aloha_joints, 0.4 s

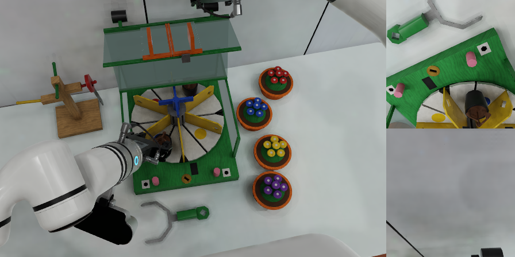R joints 84 95 -110 -56 43 87 50, 555 -90 304, 53 -2 -85, -5 -100 -1, 43. L joints -43 -92 138 105 -31 -63 -229, 389 56 134, 47 -30 -83, 53 85 0, 44. Camera 103 35 782, 42 -8 -90, -19 -98 0
[-0.754, -1.600, 2.413, 1.830, -0.546, -1.108, -3.992, 0.71, 1.473, 1.660, -1.912, -0.979, 0.758, 1.512, 0.880, 0.70]

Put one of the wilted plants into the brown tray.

[-0.736, -1.645, 2.446, 1.745, -0.504, -1.041, -3.978, 0.72, 1.473, 1.660, -1.912, -0.979, 0.759, 1.512, 0.880, 0.72]
